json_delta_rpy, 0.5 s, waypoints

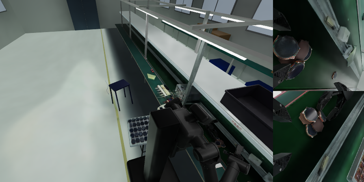R 501 -160 98, 50 50 -71, 71 -71 0, 70. L 556 41 24, 24 -84 -48, -87 -41 28, 74. Camera -527 -484 1350, 20 75 -63, 97 -25 0

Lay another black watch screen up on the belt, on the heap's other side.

{"right": {"position": {"x": -0.3, "y": -0.6, "z": -0.5}, "rotation": {"roll": 0.1, "pitch": 0.0, "yaw": -0.4}, "grip": 0.66}, "left": {"position": {"x": 0.6, "y": -5.8, "z": -3.4}, "rotation": {"roll": 0.3, "pitch": 0.1, "yaw": -0.3}, "grip": 0.23}}
